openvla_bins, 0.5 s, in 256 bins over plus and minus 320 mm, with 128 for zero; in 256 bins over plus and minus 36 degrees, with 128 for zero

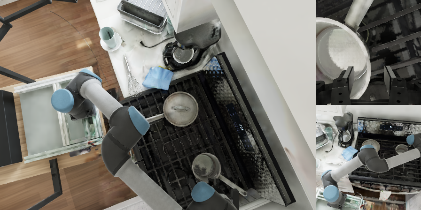R 263 408 892, 0 0 100, 1 100 0, 40. Camera 1092, 0 -15 -99

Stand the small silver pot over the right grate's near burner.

128 128 147 128 128 128 121
